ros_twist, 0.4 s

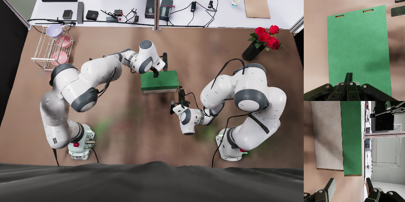R 330 -177 92, 96 9 -27, 27 2 96, 60. L 433 -7 140, 1 -20 -98, -100 -4 0, 0. Camera -147 4 1219, 32 2 -95, 3 -100 -1

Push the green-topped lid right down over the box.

right_twist: {linear: {x: 0.000, y: 0.000, z: 0.000}, angular: {x: 0.00, y: 0.00, z: 0.00}}
right_gripper: {position: 0.060}
left_twist: {linear: {x: 0.001, y: 0.000, z: 0.000}, angular: {x: 0.00, y: 0.00, z: 0.00}}
left_gripper: {position: 0.000}
